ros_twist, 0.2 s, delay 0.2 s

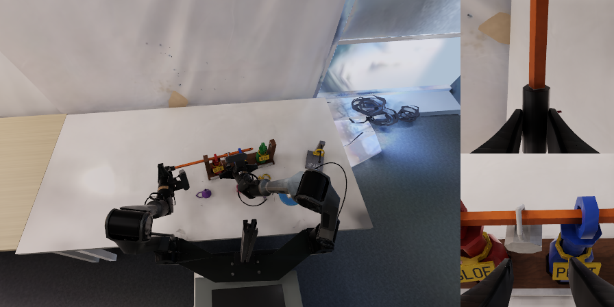R 320 11 106, 78 18 -60, 22 -98 -1, 47. L 299 298 125, 90 9 -44, -43 -9 -90, 20. Camera -183 39 1031, 52 -1 -86, -6 -100 -3

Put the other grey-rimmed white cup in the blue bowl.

right_twist: {linear: {x: 0.012, y: 0.025, z: 0.003}, angular: {x: -0.01, y: -0.05, z: -0.05}}
right_gripper: {position: 0.046}
left_twist: {linear: {x: 0.000, y: 0.000, z: 0.000}, angular: {x: 0.00, y: 0.00, z: 0.00}}
left_gripper: {position: 0.000}
